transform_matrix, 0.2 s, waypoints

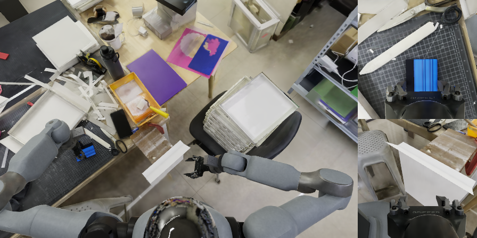R 285 -13 23, 9 67 -74, 99 -13 0, 64. L 368 512 11, 0 0 -100, -91 -42 0, 70. Camera 44 -4 1236, 38 2 -92, 1 -100 -2
right matrix: 0.100 0.991 0.088 0.285 0.733 -0.133 0.667 -0.013 0.673 -0.002 -0.740 0.023; gripper: 0.064
left matrix: 0.419 -0.908 0.003 0.368 -0.908 -0.419 -0.003 0.512 0.004 -0.001 -1.000 0.011; gripper: 0.070

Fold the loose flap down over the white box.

right matrix: 0.099 0.991 0.086 0.285 0.732 -0.132 0.669 -0.013 0.674 -0.003 -0.739 0.023; gripper: 0.065
left matrix: 0.409 -0.913 0.003 0.376 -0.913 -0.409 -0.003 0.501 0.004 -0.002 -1.000 0.060; gripper: 0.029
